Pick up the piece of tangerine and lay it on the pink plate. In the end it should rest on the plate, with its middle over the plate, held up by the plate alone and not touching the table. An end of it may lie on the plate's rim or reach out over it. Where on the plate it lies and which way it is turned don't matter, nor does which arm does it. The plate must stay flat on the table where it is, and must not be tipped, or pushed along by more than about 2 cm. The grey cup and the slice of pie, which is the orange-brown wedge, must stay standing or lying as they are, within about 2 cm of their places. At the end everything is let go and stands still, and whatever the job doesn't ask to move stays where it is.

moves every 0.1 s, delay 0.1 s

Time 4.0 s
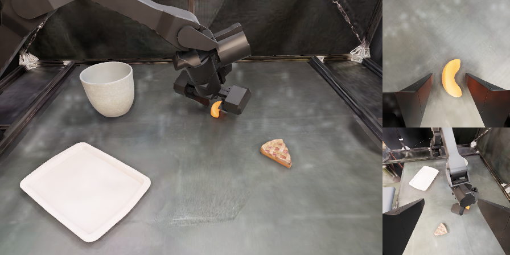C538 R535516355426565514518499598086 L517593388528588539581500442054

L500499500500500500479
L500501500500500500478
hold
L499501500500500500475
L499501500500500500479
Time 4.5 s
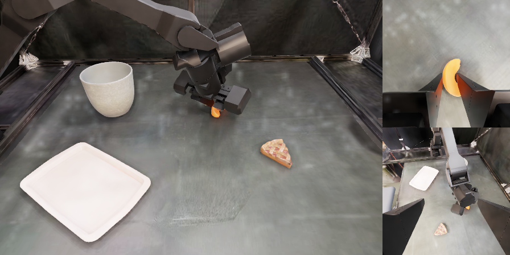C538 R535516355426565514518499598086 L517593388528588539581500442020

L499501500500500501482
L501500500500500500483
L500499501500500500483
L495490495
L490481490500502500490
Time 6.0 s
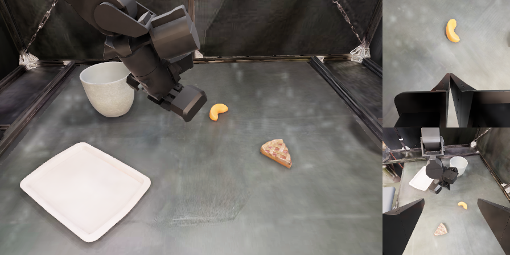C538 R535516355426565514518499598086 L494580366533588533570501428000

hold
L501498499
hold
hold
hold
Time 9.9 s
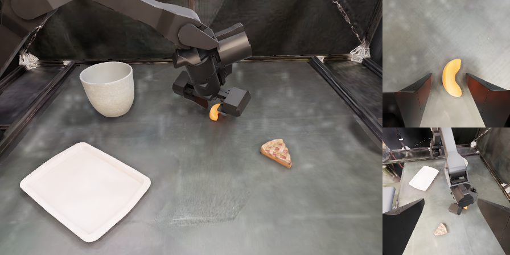C538 R535516355426565514518499598086 L516593385526590535580500440055

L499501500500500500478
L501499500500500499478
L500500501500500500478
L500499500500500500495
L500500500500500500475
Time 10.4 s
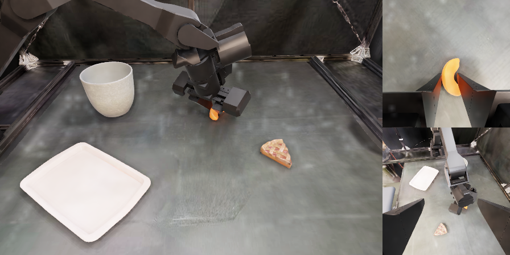C538 R535516355426565514518499598086 L516593385526590535580500440022

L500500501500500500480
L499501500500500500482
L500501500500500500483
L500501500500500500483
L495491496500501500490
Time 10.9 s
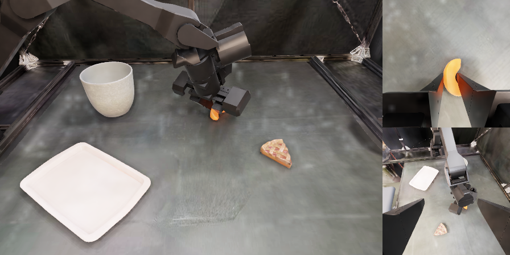C538 R535516355426565514518499598086 L516593385527590535580500440019

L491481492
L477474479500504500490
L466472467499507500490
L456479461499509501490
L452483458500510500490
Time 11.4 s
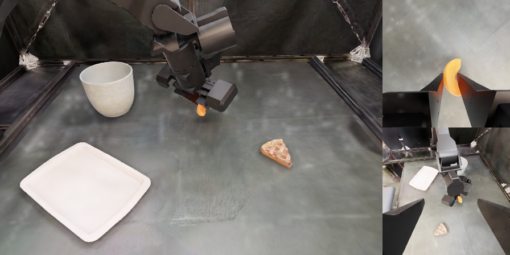C538 R535516355426565514518499598086 L503582374528590532575500433019

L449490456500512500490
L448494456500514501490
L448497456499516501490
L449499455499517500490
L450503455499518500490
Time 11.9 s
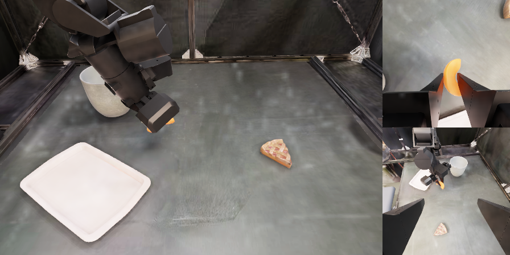C538 R535516355426565514518499598086 L477579351534591523556500417019

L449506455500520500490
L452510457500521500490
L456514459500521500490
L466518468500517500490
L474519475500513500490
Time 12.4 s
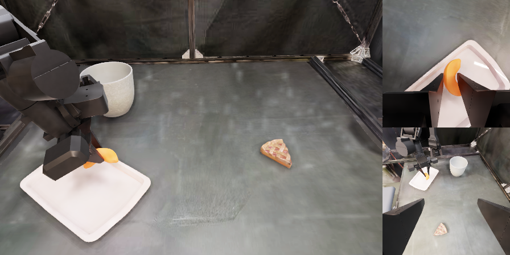C538 R535516355426565514518499598086 L454584330539591511524501403019

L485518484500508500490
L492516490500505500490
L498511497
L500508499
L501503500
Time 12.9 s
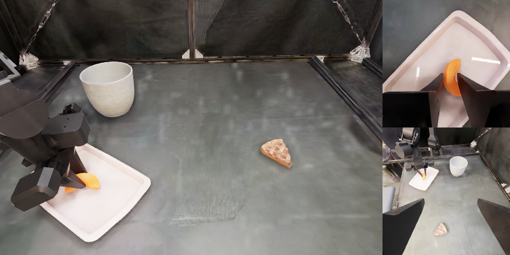C538 R535516355426565514518499598086 L450591326540591507516501401019

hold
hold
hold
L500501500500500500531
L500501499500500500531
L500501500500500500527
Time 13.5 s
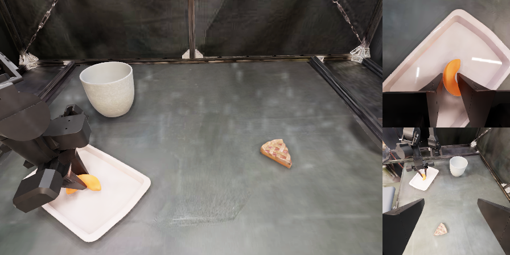C538 R535516355426565514518499598086 L450591326540591507516501401043

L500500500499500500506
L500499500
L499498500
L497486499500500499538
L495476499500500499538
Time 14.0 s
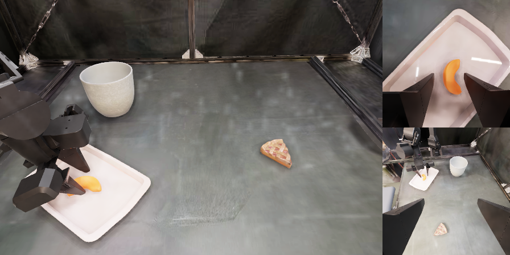C538 R535516355426565514518499598086 L450590326540591507516500401063

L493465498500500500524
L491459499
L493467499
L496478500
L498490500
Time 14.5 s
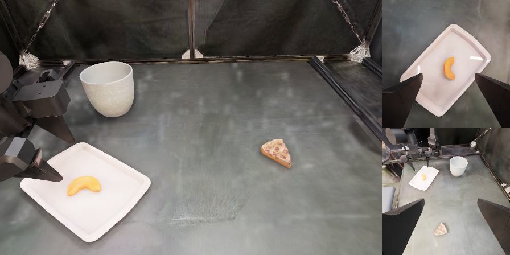C538 R535516355426565514518499598086 L447574325540592507516501401086

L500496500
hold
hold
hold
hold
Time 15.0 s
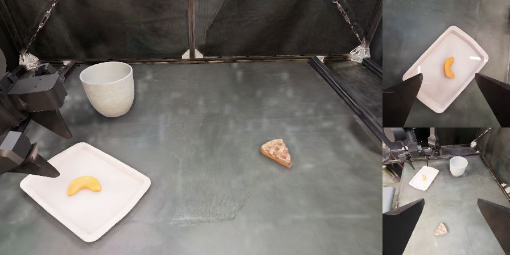C538 R535516355426565514518499598086 L447573326540592507516501401086

hold
hold
hold
hold
hold
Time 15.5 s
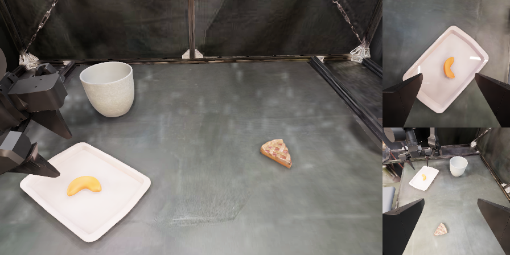C538 R535516355426565514518499598086 L447573326540592507516501401086

hold
hold
hold
hold
hold
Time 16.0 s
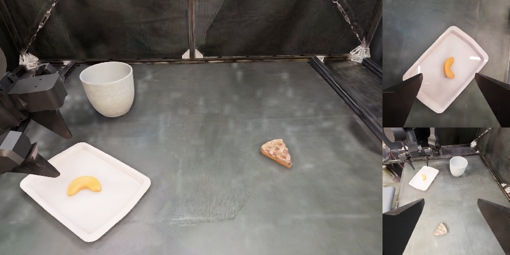C538 R535516355426565514518499598086 L447573325540592507516501401086

done
